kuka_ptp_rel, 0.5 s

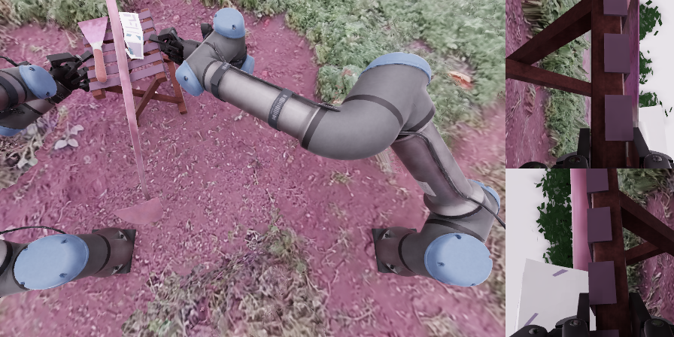R joints -36 -150 -40 -169 254 -91, 640 310 221, 34 94 0, 0 0 -100, 27. L joints 101 -72 115 -42 -216 90, 579 505 218, 74 -68 0, 0 -1 100, 27. Camera 74 3 750, 27 0 -96, 0 -100 0

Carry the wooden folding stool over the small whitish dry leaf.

R: PTP_REL {A1 -0.16, A2 -0.59, A3 0.71, A4 -0.66, A5 -0.56, A6 -0.15}
R: GRIP(0.0)
L: PTP_REL {A1 -0.02, A2 0.51, A3 0.23, A4 -0.74, A5 0.00, A6 0.00}
L: GRIP(0.0)
